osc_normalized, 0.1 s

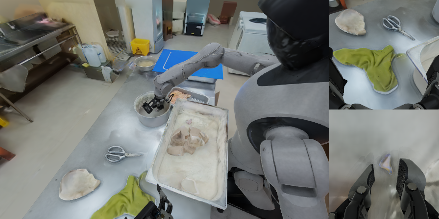R 555 -106 28, 20 -1 -98, 85 -50 18, 33. L 351 449 234, 89 -36 -29, -37 -93 2, 121. Camera 252 495 773, 25 -62 -75, -93 -38 0

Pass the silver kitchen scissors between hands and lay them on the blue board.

[-0.005, 0.002, 0.049, -0.001, 0.004, 0.002, 0.44, 0.041, -0.032, -0.009, -0.005, 0.043, 0.029, -1.00]
